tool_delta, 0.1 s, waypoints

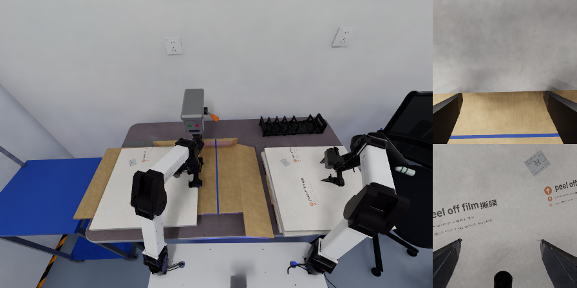R 455 693 445, -30 92 25, 24 -18 95, 84. L -105 775 468, 12 99 -1, -3 1 100, 87. Camera 863, -2 75 67, 100 3 0

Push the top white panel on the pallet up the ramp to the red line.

R468497496502497498501 L557498500501507498501
